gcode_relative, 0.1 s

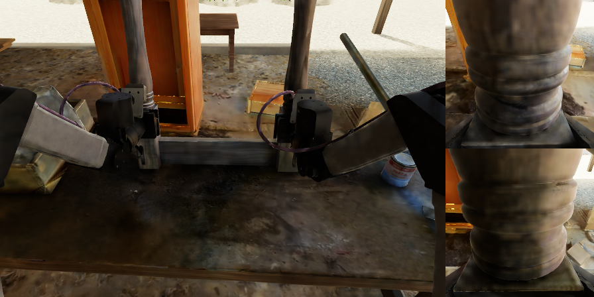R 542 -191 160, 98 -4 -17, -3 -100 2, 58. L 549 210 167, 98 -2 -20, -2 -100 0, 58. Camera -82 1 555, 78 -1 -63, -1 -100 0

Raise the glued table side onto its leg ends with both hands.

T1 G91 G1 X-2.7 Y-0.5 Z-0.8 A-0.1 B-0.4 C0.2 S17.0
T2 G91 G1 X-2.3 Y0.3 Z-1.7 A-0.1 B-0.4 C0.0 S46.9
